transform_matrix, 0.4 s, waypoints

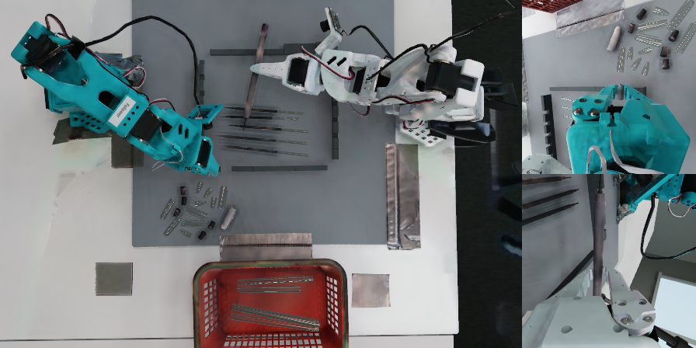R 42 7 65, 17 90 -40, 1 40 92, 9. L -108 58 56, -31 -44 -84, 0 89 -46, 5. Camera -117 -19 865, 1 2 -100, 5 -100 -2
right matrix: -0.986 0.010 0.166 0.042 0.156 0.402 0.902 0.007 -0.057 0.916 -0.398 0.065; gripper: 0.009
left matrix: -0.952 0.000 -0.306 -0.108 0.141 0.888 -0.439 0.058 0.272 -0.461 -0.845 0.056; gripper: 0.005

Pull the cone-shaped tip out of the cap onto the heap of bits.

right matrix: -0.986 0.010 0.166 0.042 0.156 0.399 0.904 0.007 -0.058 0.917 -0.395 0.065; gripper: 0.000
left matrix: -0.960 -0.038 -0.277 -0.134 0.040 0.961 -0.272 0.087 0.276 -0.272 -0.922 0.051; gripper: 0.000
